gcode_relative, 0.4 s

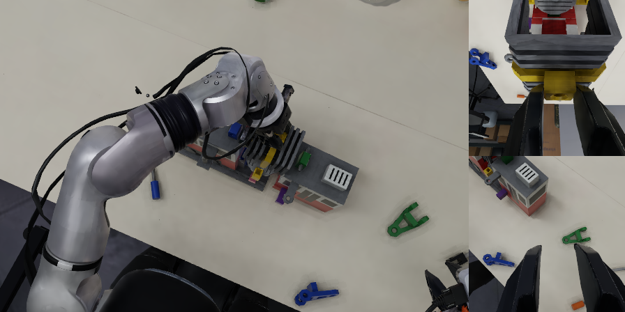R 231 -281 259, 53 49 -70, 68 -73 1, 26. L 334 -18 202, -1 -38 -92, 100 -1 0, 22. Camera 105 -42 946, 23 10 -97, 40 -92 0

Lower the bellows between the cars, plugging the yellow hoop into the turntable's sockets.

T1 G91 G1 X0.0 Y0.0 Z0.0 A0.0 B0.0 C0.0 S27.2
T2 G91 G1 X-0.7 Y3.1 Z-26.8 A0.0 B0.1 C-0.1 S0.0
